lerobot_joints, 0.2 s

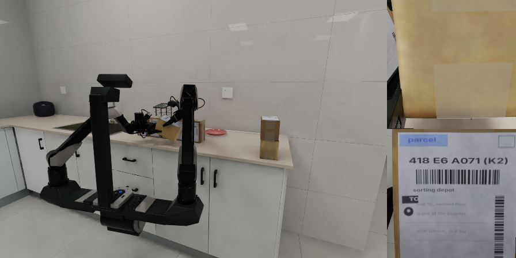R joints 13 113 -98 42 49 -61, 373 -126 146, 15 84 -52, 99 -9 14, 106. L joints -32 138 -84 -56 -61 11, 381 -87 102, -8 -100 3, -99 8 -15, 83. Camera -737 -523 371, 95 20 -22, 21 -98 0
{"right_j1.pos": 13.0, "right_j2.pos": 113.5, "right_j3.pos": -97.6, "right_j4.pos": 41.6, "right_j5.pos": 49.4, "right_j6.pos": -61.2, "right_grip.pos": 100, "left_j1.pos": -32.4, "left_j2.pos": 138.2, "left_j3.pos": -84.1, "left_j4.pos": -55.9, "left_j5.pos": -61.1, "left_j6.pos": 10.6, "left_grip.pos": 78}

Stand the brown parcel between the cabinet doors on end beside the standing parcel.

{"right_j1.pos": 9.9, "right_j2.pos": 113.4, "right_j3.pos": -102.0, "right_j4.pos": 49.6, "right_j5.pos": 51.0, "right_j6.pos": -65.6, "right_grip.pos": 100, "left_j1.pos": -32.4, "left_j2.pos": 138.2, "left_j3.pos": -84.1, "left_j4.pos": -55.9, "left_j5.pos": -61.1, "left_j6.pos": 10.6, "left_grip.pos": 58}
